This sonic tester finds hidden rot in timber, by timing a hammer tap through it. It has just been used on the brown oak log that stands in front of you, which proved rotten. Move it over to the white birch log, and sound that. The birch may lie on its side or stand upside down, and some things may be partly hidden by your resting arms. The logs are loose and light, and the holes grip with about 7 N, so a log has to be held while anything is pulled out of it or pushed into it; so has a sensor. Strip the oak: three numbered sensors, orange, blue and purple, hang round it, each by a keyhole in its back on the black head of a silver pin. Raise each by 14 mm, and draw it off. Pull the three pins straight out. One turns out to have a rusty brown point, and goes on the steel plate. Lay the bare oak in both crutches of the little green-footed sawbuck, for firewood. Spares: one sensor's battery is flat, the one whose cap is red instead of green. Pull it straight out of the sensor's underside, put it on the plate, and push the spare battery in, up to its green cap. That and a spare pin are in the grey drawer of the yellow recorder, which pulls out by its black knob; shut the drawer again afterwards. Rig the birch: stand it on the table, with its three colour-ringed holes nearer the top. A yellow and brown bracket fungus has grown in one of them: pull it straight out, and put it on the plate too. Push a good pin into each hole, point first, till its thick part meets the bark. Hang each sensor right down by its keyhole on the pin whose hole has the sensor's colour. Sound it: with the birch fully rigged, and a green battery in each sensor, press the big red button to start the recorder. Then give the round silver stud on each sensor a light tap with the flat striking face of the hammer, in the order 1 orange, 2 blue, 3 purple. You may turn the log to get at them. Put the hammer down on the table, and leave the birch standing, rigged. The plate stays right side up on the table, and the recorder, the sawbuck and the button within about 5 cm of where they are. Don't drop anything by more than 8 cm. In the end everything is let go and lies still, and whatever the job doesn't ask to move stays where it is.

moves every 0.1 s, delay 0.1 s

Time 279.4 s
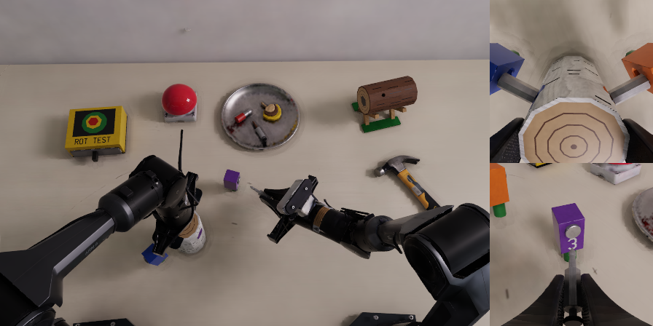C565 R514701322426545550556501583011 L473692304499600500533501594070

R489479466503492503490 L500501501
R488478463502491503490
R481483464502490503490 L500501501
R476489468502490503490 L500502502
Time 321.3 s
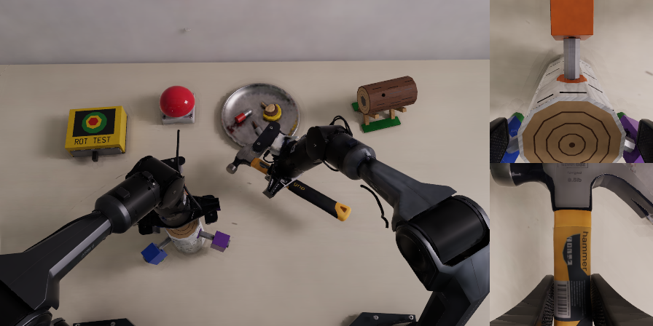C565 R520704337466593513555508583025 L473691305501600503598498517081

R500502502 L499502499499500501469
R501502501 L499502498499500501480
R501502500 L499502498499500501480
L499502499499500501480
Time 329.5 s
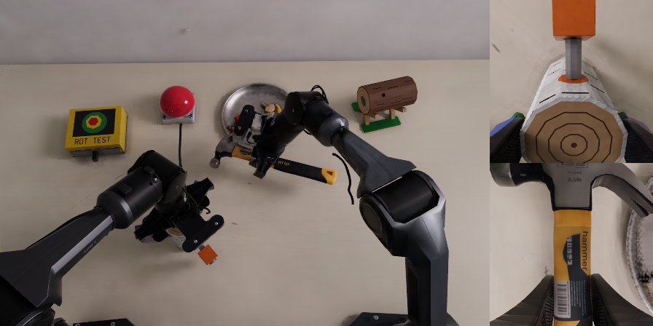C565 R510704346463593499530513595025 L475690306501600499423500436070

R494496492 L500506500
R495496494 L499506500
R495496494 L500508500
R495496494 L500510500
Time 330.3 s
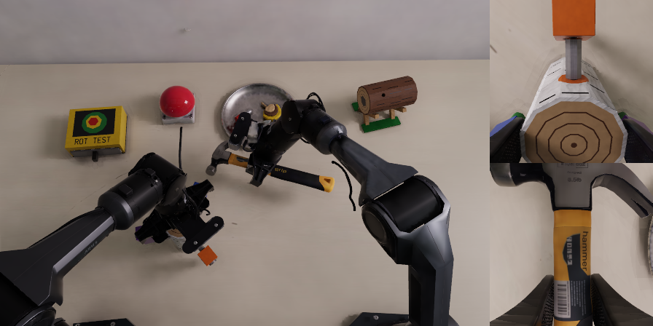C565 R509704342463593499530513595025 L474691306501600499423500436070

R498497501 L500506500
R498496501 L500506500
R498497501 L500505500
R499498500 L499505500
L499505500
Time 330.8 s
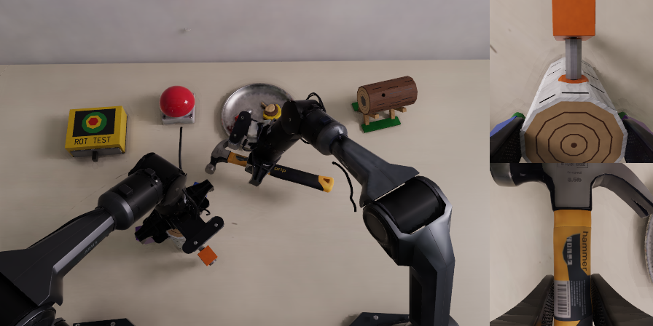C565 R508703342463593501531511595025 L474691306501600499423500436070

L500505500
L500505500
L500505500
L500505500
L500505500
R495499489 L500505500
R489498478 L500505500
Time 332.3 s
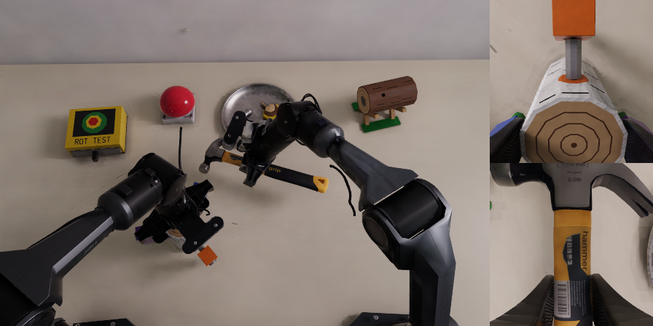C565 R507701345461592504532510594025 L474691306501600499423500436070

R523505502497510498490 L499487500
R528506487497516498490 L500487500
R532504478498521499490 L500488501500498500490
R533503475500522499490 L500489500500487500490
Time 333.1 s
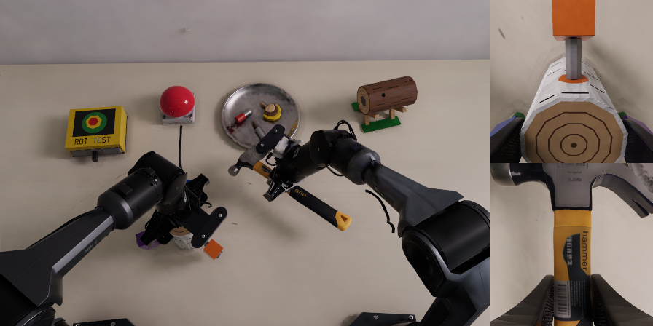C565 R523703332465593513563512577025 L474691307501600500442500419070

R524506481501514500490 L500490499499460499490
R519506487501510499490 L500490499499454499490
R514504493501507499490 L500490499499447498490
R509503498502504499490 L500490498499439498490
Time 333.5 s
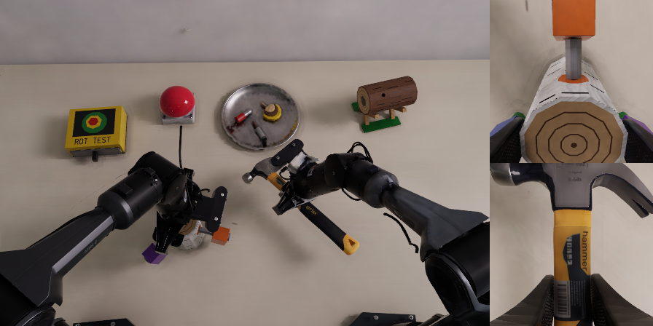C565 R529704326467593518572512569025 L474691307501600500482500402070

R506502501 L500490498499436498490
R504502502 L500490498499436498490
R503502502 L500490498499436498490
R503503502 L500490498499436498490
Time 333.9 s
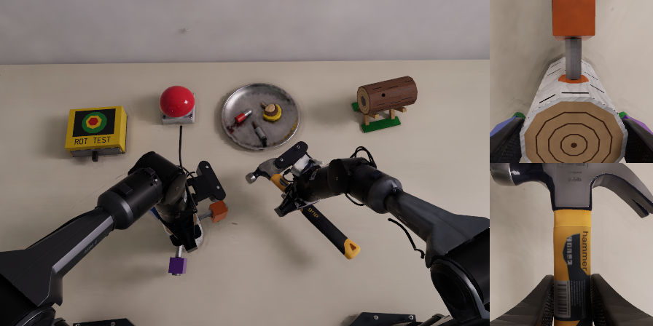C565 R530704325467592520574512567025 L473691307500600501558501419070

R503503502 L501491498499435498490
R503502502 L501490498499435497490
R502502501 L501490498500436497490
R501502501 L501490498500436498490
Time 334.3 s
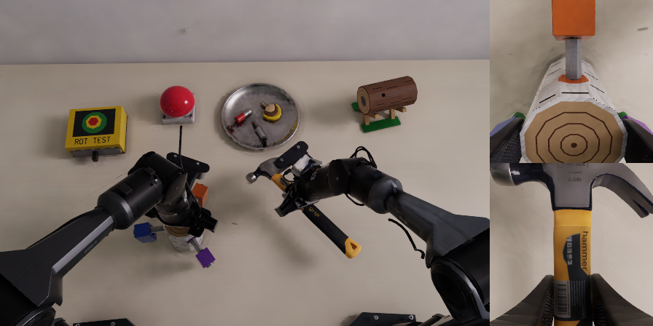C565 R530704326468593520573511567025 L472691306499600501598501478070

R501502500 L501490497500436498490
R501502500 L501490498500436497490
L501490498500436497490
L501490498500437498490
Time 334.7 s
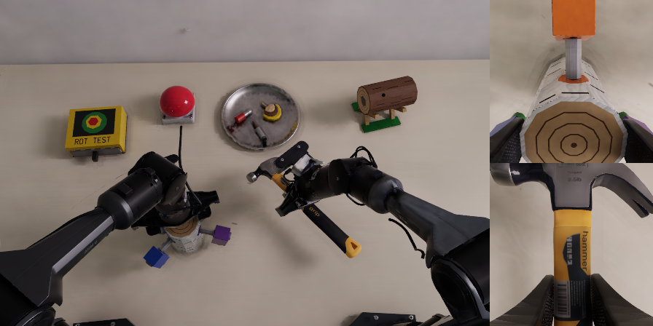C565 R530704326468593520574510567025 L472691305498600500587502549070

L501490498500437498490
L501490499500449498490
L502490499501461498490
L502490499501478498490
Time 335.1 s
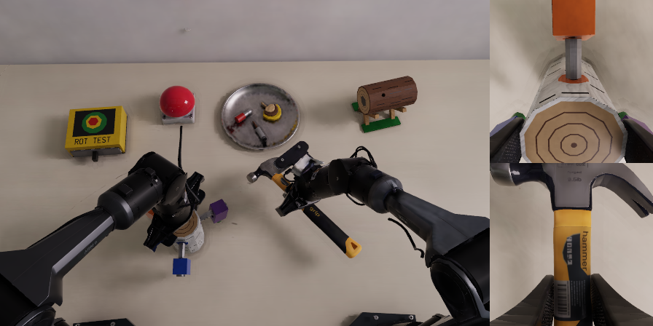C565 R531704326468593520574511567025 L473691304498600500543501590070

L502490500501490499490
R499500500 L502490499501497499490
R499500499 L502490500
R493499494 L502491500
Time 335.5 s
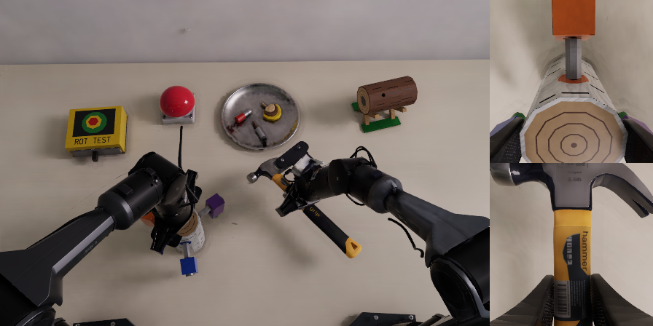C565 R531705326468593520574511567025 L473691304498600499535501594070

R488499490 L501492500
R489498491 L501493500
R488497491 L501497500
R489496492 L501500500
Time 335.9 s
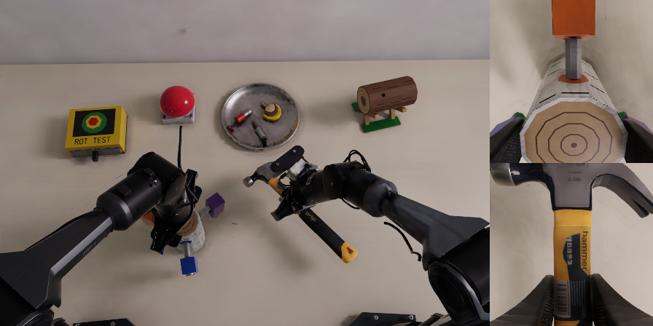C565 R528705323469593519574511566025 L473690304498600500535500594070

R489495493 L501502500
R490494494 L501503499
R491494494 L500504499
R492493495 L500504499
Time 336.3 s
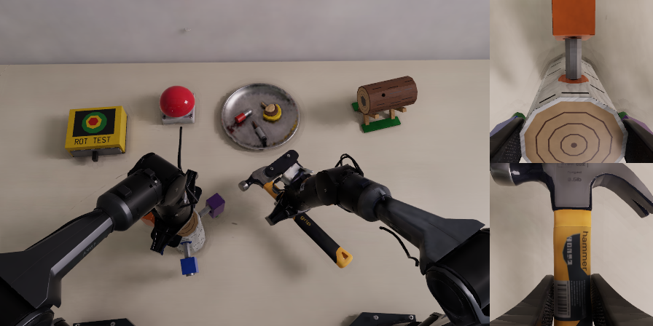C565 R526706321469593519574511566025 L473690304498600500535500594070

R492494495 L500506499
R492494496 L500508499
R494494497 L500507499
R496494499 L500506499
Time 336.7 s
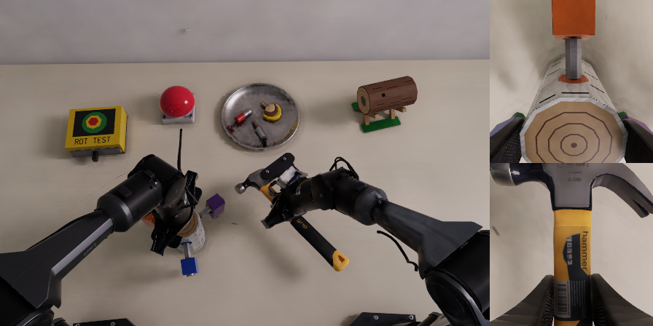C565 R523706319470593519574511566025 L473691304499600501535500594070

R498494500 L500506499
R498494500 L500506499
R498494500 L500505499
R498494500 L500505499
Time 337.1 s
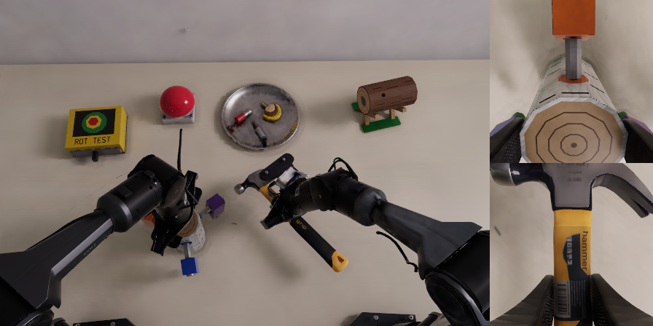C565 R523705319469593519574511566025 L473691304499600501535500594070

R498495500 L500505500
R499497500 L500505500
L500505500
L500505500
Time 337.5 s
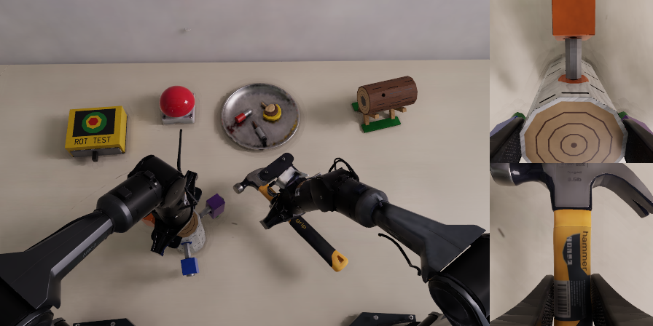C565 R523704319469593520574510566025 L473691304499600501535500594070

L500504500
L500505500
L500505500
L500504500
R490499492 L500505500
R479498485 L500505500
R472498479 L500504500
R471497478 L500504500
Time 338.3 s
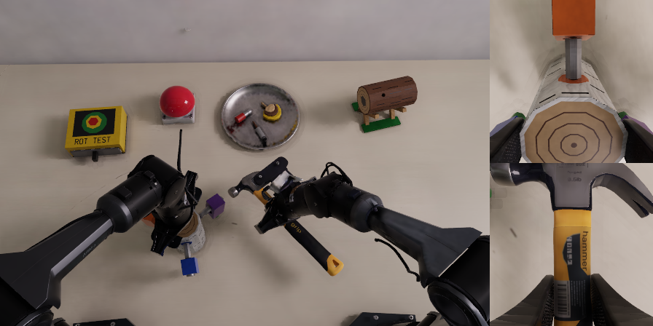C565 R519704316469593520574510567025 L473691304499600501535500594070

R491498496 L500505500
R510498513 L500505500
R521500523502498501490 L500504500
R529502529501499501490 L500504500
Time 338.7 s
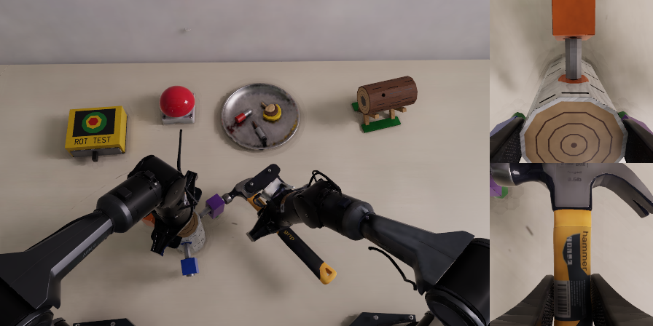C565 R519704315470593520574510566025 L473691304499600501535500594070

R526504524 L500504500
R520516518502496498490 L500504500
R515529512503493495490 L500505500
R509534507503493495490 L500504500
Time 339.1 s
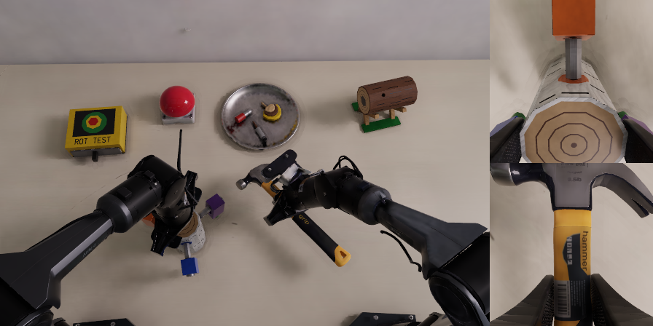C565 R525707323469592523572507569025 L473691304499600501535500594070

R506534503501495496490 L500504500
R503529501500498498490 L500504500
R501525501 L500504500
R502520501 L500504500499500500526
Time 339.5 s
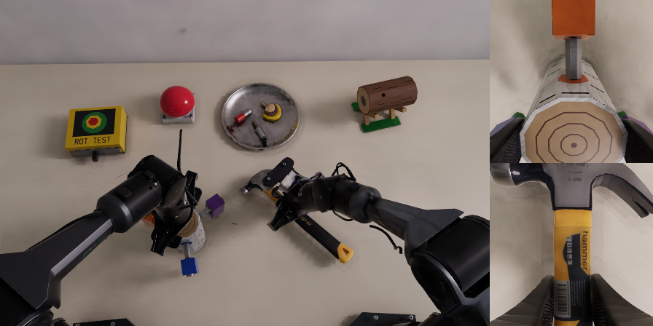C565 R527715323471593523569504573025 L473691304499600501535500594070

R502515500 L500503500499500500526
R502510499 L500502500499500500519
R502508499 L498499497
R502506499499500499531 L499490498501500499500
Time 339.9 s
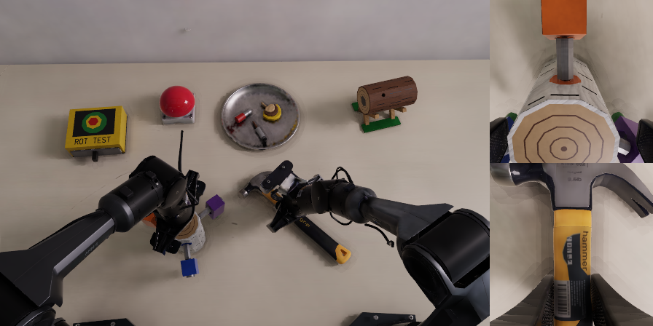C565 R526718324471593524569503573025 L473692305500600502535498594095

R502506499499500499531 L500481499503500497500
R502506498498500499522 L500468498506500495500
R502507497 L500459498508500493500
R503502496 L499459497508500494500
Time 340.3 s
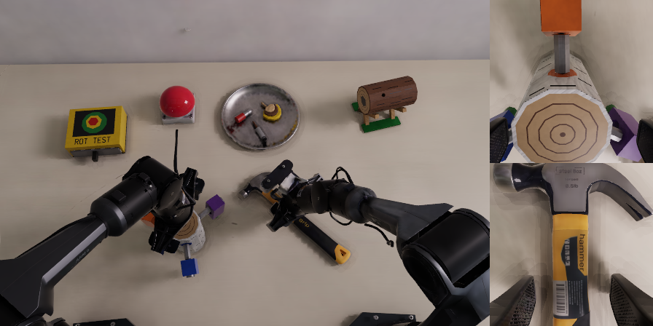C565 R526718324471592525569503572054 L474688305503600507535492593095

R504498495 L498463496507500494500
R506490493 L498475496504500496500
R507483492 L498484497
R507481492 L498490498
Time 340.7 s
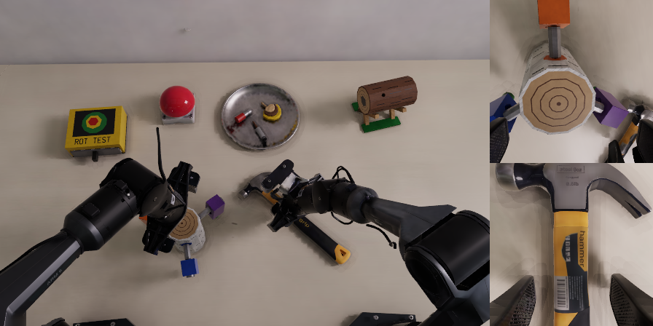C565 R527715323471592524569503573054 L474679305509598515534483592095

R507485492 L498491498
R506489493 L498492498
R506492494 L498492498
R506492495 L498492498
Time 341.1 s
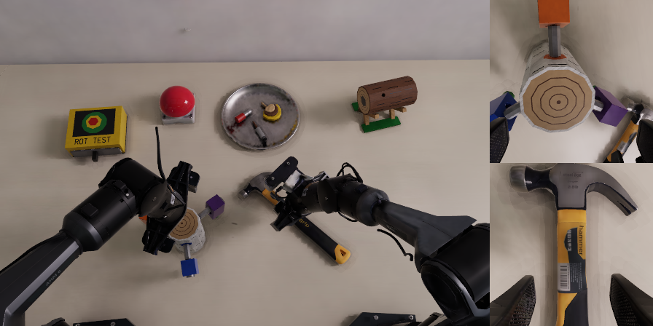C565 R528710322471593524569503573054 L474678305509598515534483592095

R505492495 L498492498
R505492495 L498494499
R505492495 L498496499
R504494496
